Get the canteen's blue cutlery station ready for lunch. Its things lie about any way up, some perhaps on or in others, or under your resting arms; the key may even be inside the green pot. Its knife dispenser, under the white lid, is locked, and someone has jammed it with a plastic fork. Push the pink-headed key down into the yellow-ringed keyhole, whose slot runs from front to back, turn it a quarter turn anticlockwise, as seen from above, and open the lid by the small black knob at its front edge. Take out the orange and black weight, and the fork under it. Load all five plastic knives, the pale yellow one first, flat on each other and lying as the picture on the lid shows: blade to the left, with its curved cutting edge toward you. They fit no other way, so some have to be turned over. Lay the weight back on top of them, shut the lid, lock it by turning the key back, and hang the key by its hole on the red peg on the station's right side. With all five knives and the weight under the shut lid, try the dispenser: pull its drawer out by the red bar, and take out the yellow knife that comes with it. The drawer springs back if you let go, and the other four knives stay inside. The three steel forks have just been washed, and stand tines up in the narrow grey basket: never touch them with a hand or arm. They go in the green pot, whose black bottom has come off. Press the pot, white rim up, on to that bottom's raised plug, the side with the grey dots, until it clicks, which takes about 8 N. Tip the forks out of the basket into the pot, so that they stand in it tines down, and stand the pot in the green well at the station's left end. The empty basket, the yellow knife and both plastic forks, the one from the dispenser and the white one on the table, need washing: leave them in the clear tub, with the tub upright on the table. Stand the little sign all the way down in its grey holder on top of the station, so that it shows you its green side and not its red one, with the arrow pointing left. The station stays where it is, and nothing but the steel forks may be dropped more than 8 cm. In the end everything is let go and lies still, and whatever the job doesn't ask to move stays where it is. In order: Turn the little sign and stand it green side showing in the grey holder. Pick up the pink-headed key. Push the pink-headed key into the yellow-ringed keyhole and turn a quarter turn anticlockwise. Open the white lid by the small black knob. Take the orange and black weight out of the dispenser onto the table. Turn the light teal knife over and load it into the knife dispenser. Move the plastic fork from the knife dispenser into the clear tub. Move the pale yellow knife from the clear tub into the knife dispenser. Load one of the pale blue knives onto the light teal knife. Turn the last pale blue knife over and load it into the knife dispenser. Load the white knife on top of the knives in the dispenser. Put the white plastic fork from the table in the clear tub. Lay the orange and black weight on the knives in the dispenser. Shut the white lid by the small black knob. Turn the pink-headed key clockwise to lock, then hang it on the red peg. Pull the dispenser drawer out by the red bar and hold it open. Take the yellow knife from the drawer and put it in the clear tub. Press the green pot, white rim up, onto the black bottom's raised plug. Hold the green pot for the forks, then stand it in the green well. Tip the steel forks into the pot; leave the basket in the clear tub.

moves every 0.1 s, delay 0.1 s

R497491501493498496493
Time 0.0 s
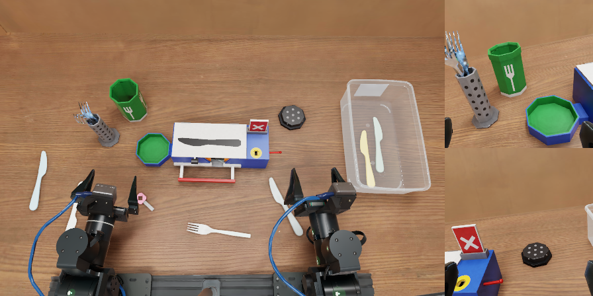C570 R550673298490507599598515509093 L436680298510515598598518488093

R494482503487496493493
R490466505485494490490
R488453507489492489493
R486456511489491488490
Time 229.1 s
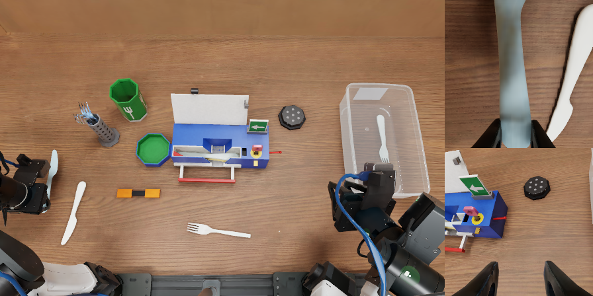C570 R558660287473562574596525513034 L386704282505600496600495497022

R479490499508497517500 L545474502506499495500
R484491500506498514500 L534477505507499497500
R484491500505497514500 L535478504507499496500
R482491499505496515500 L540478502507499494500
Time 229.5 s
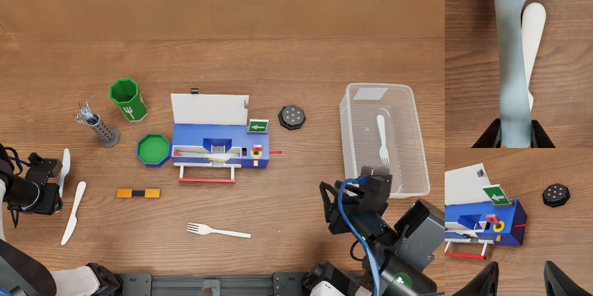C570 R553658287465553577592535518034 L396699281508600497600492496022

R479491498506495517500 L547476501507500492500
R483492499505496514500 L535479503507499494500
R483492498504495514506 L536479503507499492500
R481492498503494515506 L541479501507499490500
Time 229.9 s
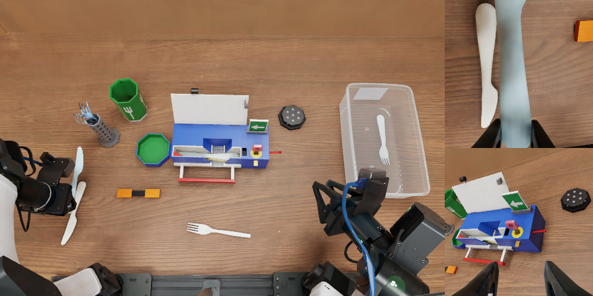C570 R549657286456545578586545522036 L407695280514599499599486495022

R478492497504492517500 L548476500508500488500
R482493497503494514500 L538479501507499490500
R481493497501493515500 L539480501507500489500
R479492497501492516500 L543479500507500487500
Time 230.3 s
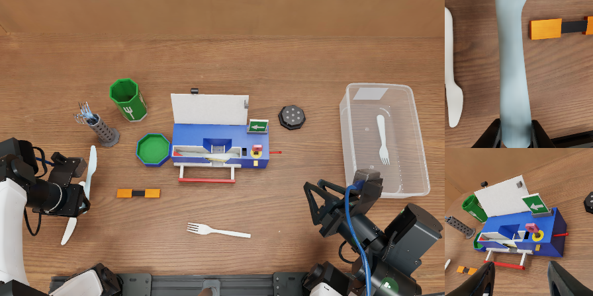C570 R544656286447536577579554529040 L418690279522598501597478493022

R478492496501491517500 L549476499508501485500
R476493494499489519500 L551474498508501482500
R475493494498488519500 L552474497508501480500
R477494494497488518500 L549476497507501480500
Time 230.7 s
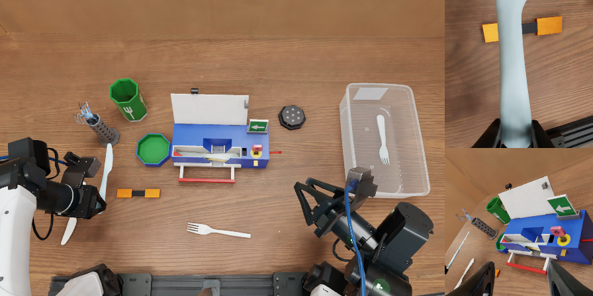C570 R539654286437527573570561538040 L428686279531595503595469490022

R476494493495488519506 L550475497507502479500
R475495493493487519506 L551474496507502477500
R478497492492488517500 L545476495506502479500
R478499492489487517500 L546475495507502477500
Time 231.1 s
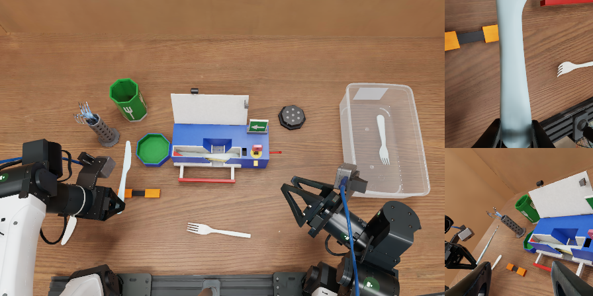C570 R531652285423514563553569550045 L443681278549587507587453484022

R477498493489485517500 L549473494507503475500
R481500494489487514500 L541476495506502478500
R480503494485486514500 L542473495506502476500
R477503495486483513500 L545472494507503474500
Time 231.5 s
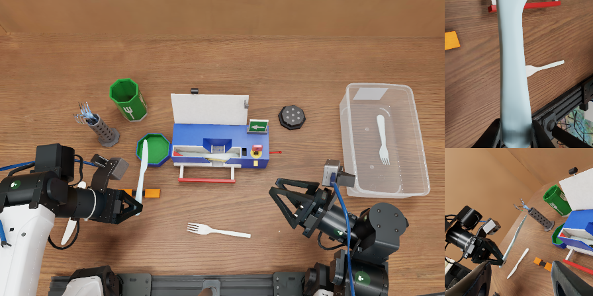C570 R524650283413505550536575556045 L454677277564576508576438480022

R473504494484480513500 L550469492507505471500
R473508495481479512500 L551467490506505469500
R474510495479479509500 L549466488504505468500
R474511495478479507500 L548466485502505468500
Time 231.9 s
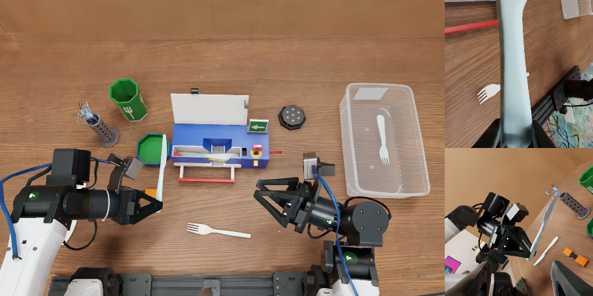C570 R515649282404497528515579559045 L467673278580559512560426468022

R472508496482483505500 L546465482500506468500
R471507498485488503500 L543467479496507469500
R481505501489494502500 L528475478490506477500
R493499506496500501500 L523480477486507480500
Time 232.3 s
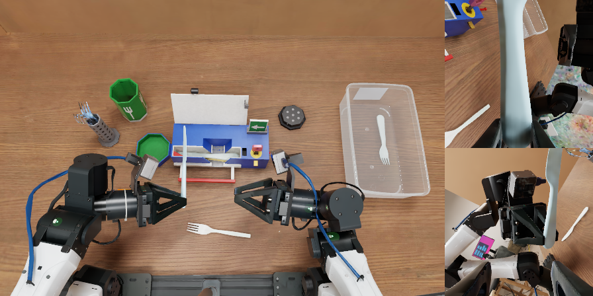C570 R505653279400496507499589546045 L481666279594533514535419454022

R499497508498503501500 L522481481491507482500
R500497506499503501500 L522481480493508483500
R500497506 L514488481490506489500
R500498506 L511491483490506491500
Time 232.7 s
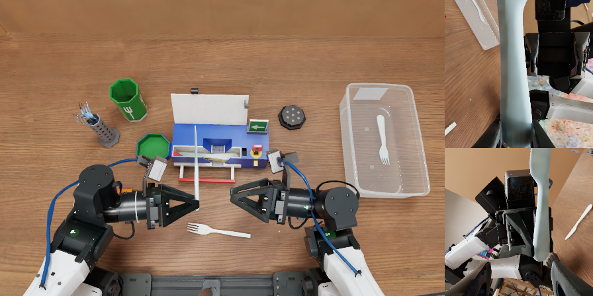C570 R504653280400495507499589545045 L488661277598515510518414452022

R500498505 L511489486494506491500
R500497503 L511490487495506492500
R500497502 L510494488494505494500
R500497501 L509494489496504494500
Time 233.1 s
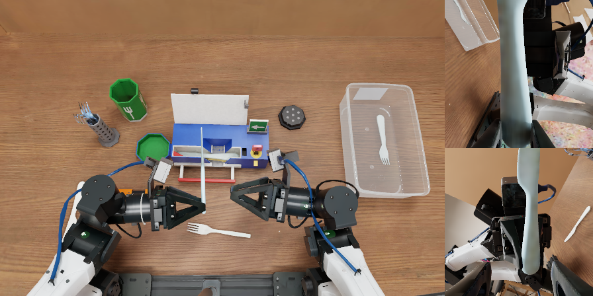C570 R504653281400495509499590543045 L492659275600506506508412454022

R500497500 L509493491497504494500
R500497500 L509494492497503494500
R500497500 L507495493497503496500
R500498500 L504496494497502498500
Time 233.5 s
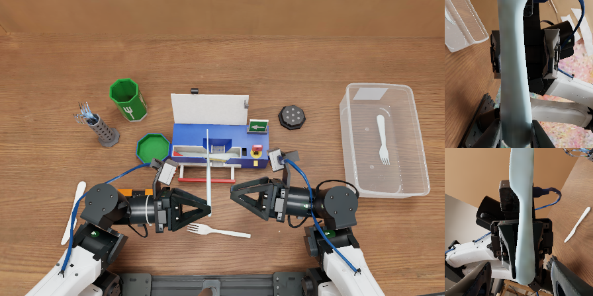C570 R504653281401495509499590543045 L495658274600499503501411454022

R500497500 L502495494
R500498500 L501494493
R500498500 L501494493
L501494493502502499500
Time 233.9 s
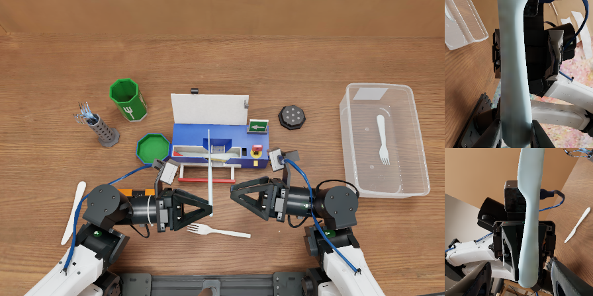C570 R504653281401495509499590544045 L495658274600499504501410457022

L500494494502502499500
L500495496
L500498497
hold
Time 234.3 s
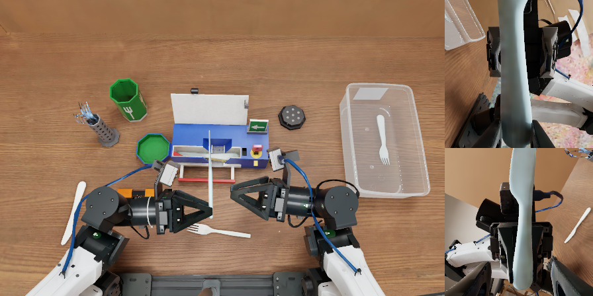C570 R504652281401495509499590544045 L495657273600498502499410456022

hold
hold
hold
R492500501499499499500
R485501503499498499500
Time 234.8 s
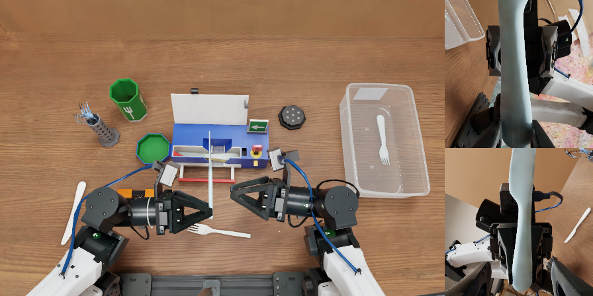C570 R504652281400495508499590544045 L495657273600498502499410456022

R483501505500498499500
R486503507
R489503507
R490503506
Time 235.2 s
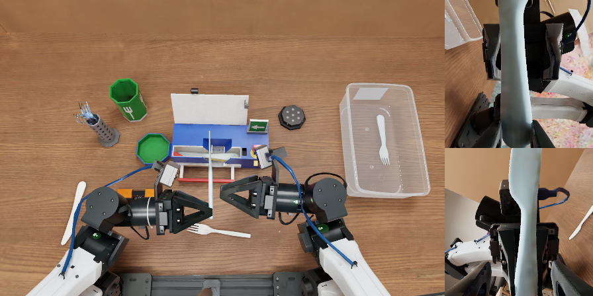C570 R499652281400495504497590543045 L495657273600498502499410456022

R491503506
R491502505
R491503505
R492503505
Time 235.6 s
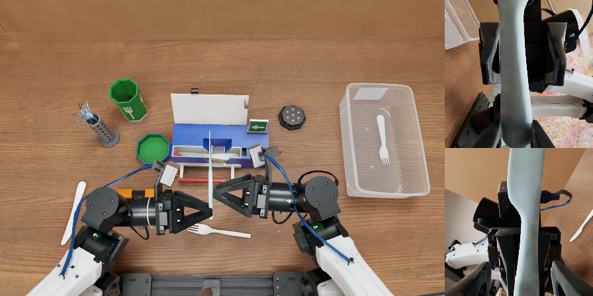C570 R496652281400495504497590543045 L495657273600498502499410456022

R495504506
R498503505
R499503504
R499503503
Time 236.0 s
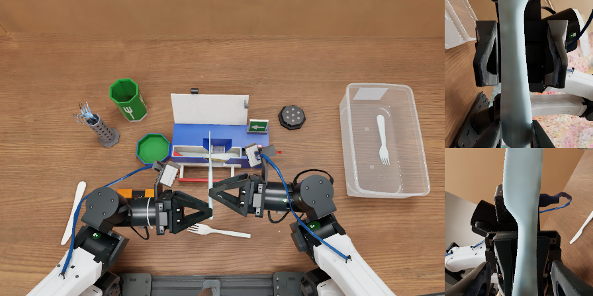C570 R494652282400495505498590543045 L495657273600498502499410456022

R499503502
R499503502
R500503502
R500502501
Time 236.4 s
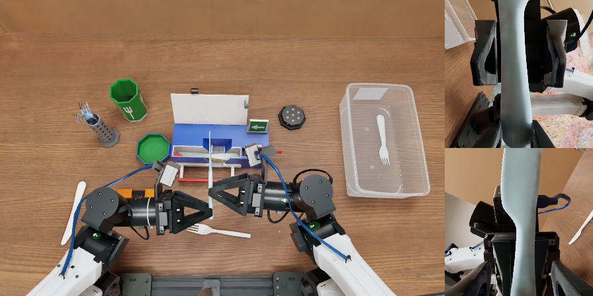C570 R494652282400496506498590543045 L495657273600498502499410456022

hold
hold
hold
R500501500499499500494
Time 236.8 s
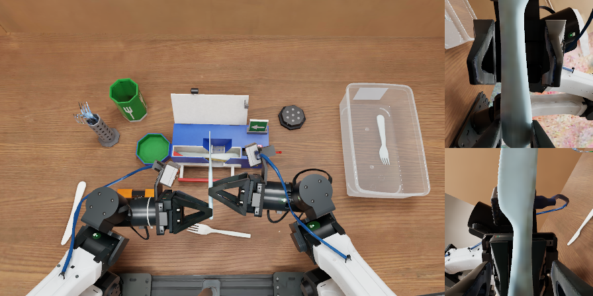C570 R494652283400496506499590543045 L495657273600498502499410456022

R500501500499499500494
R500500500499499500489
R500498499500499500489
R500498499500499500489
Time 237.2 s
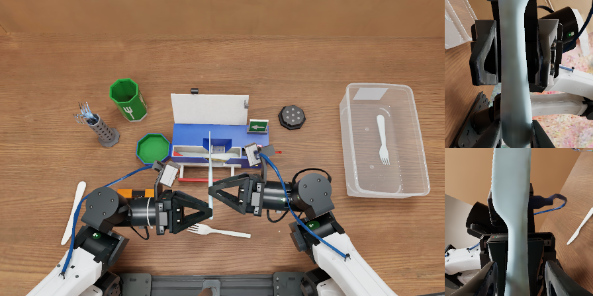C570 R494653283400496506499590543034 L495657273600498502499410456022

R500499499500500500489
R500500499500500500489
R501500499500500500489
R500500499500500500490
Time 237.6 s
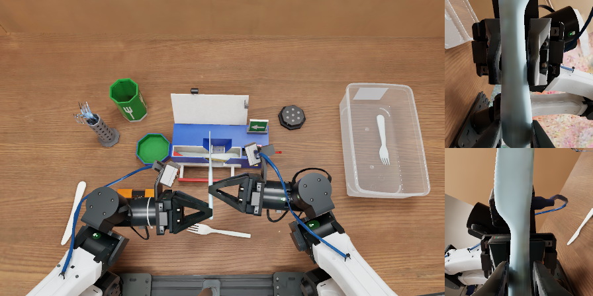C570 R494653283400496506499590543018 L495657273600498502499410456022

R500500499500500500491
R501500499500500500494
R500500499500500500495
R500500499500500500504
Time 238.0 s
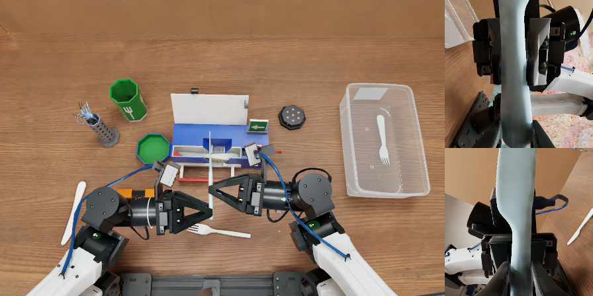C570 R494653283400496506499590543016 L495657273600498502499410456022

hold
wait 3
L500499501500500500519
L500499501500500500519
L500499501500500500511
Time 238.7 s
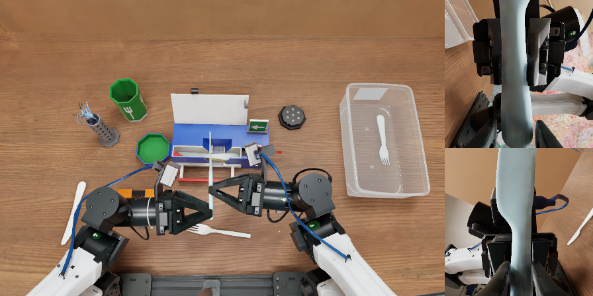C570 R494652283400496506499590543016 L495657273600498502499410456034

hold
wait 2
L485501500
L470502500
L474502498
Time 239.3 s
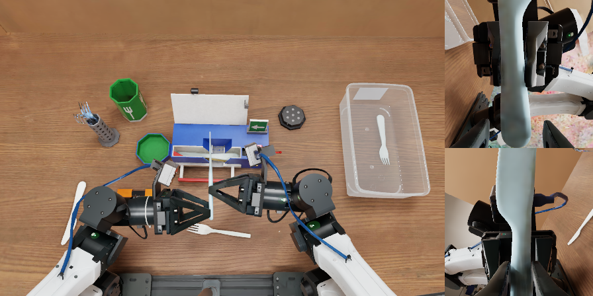C570 R494652283400496506499590543016 L493656274600498503499411455040

R501505504504499494500 L476510493497502506500
R501509508509498487500 L475518493494501511500
R502502511521497485500 L477508497504499514500
R503492513532495486500 L484498499516500516500
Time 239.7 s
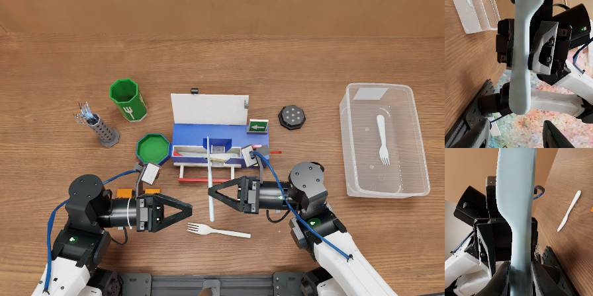C570 R494659283400509504510594534016 L484661273599509505510404475040

R503492514536494485500 L489500503522500519500
R502497516535494484500 L489508509522498522500
R502500519535495484500 L487516511516496524500
R502503521534495483500 L484519512511495526500
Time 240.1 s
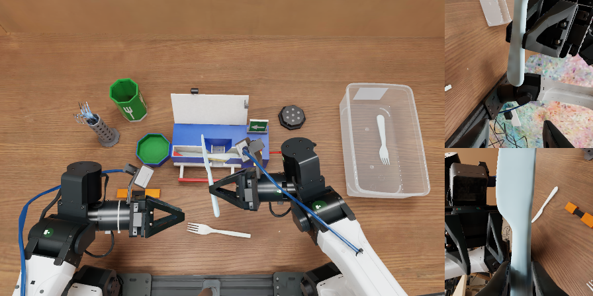C570 R494660285404527501523583551016 L480660271596527506528409468040

R503505522532495482500 L481520511507495527500
R502506521530495481500 L479521511505494528500
R502506520529495481500 L477522511503494528500
R502507521527496480500 L475523510501493528500
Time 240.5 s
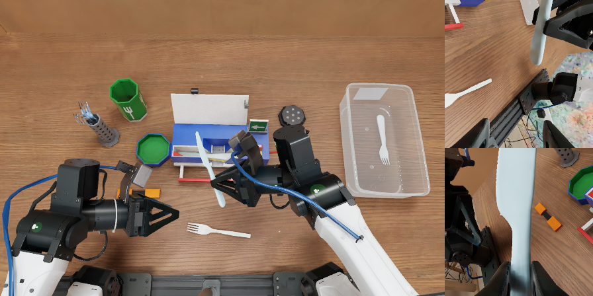C570 R495662289410544504534563570016 L475664273585551513552421467040

R503508521525496480500 L472523509500494528500
R503509521524496479500 L470523508499494528500
R504509521523497479500 L466523509499494529500
R504509522522497479500 L464524509499494529500
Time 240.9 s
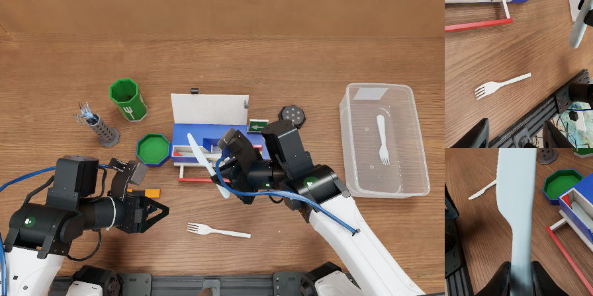C570 R495665293421560511541538583016 L467670276568571517573437472040

R505509522521497478500 L459525509498494529500
R505509522521497478500 L455525508498493529500
R505508520520498479500 L452525508498494527500
R506507519518498481500 L449524509498494525500
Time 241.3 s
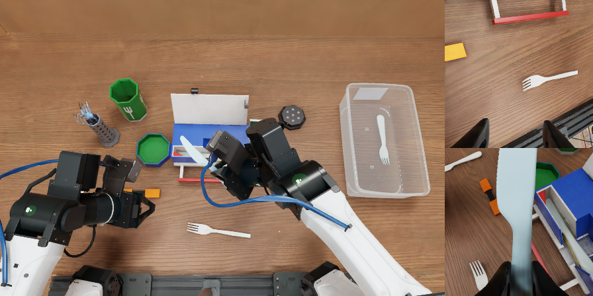C570 R495669297434572521542513590016 L456676278546587518588458478040

R506505518515499484500 L455521507498495522500
R505504517514499485500 L456521505497497519500
R504504516514499485500 L454521504497497517500
R504503516514499485500 L452524503496497517500
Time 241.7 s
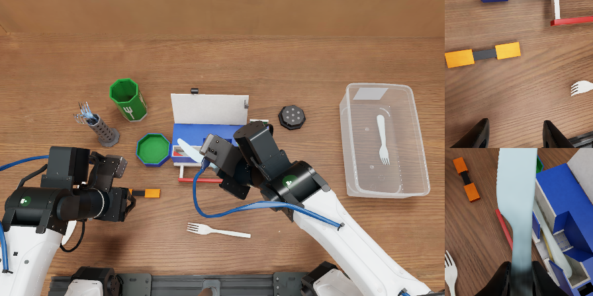C570 R496672299446579530540494591016 L443681282526594521596476485040

R503501515511500489500 L466520499496500512500
R503500516511500490500 L466522496495501510500
R502499516512499489500 L463524497494500509500
R501500516513499488500 L457527498494500509500
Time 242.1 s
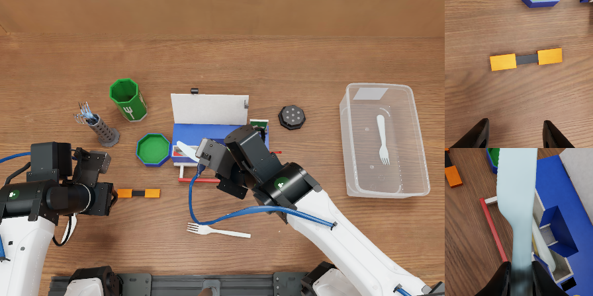C570 R497674301455582536537480591016 L431684285515596523598488488040

R501499514511499490500 L469524494493501507500
R502500515511499490500 L469523493493502505500
R502501515511499489500 L466523495494502504500
R502503515512499487500 L459525496494501504500
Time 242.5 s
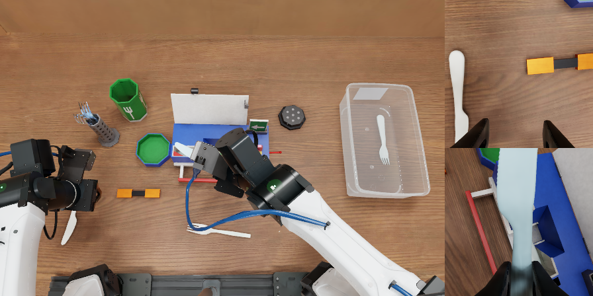C570 R497675303462582543533468589016 L419688287508597522599494490040

R502502513509500489500 L472521493494503503500
R504503513510500489500 L472520494494503503500
R504503514511500488500 L468519497495502503500
R503505514512499486500 L461521498495501502500
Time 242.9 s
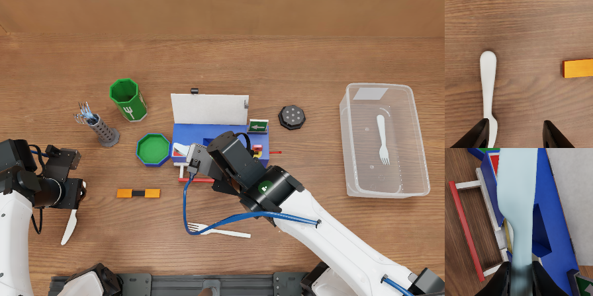C570 R497676306469581550528457586016 L408693289505598520599497490040

R505507510509500488500 L473514498496502502500
R506509512510500485500 L484521498498503502500
R507511513513500482500 L492530498498502501500
R508513510510500484500 L497531491496500499500
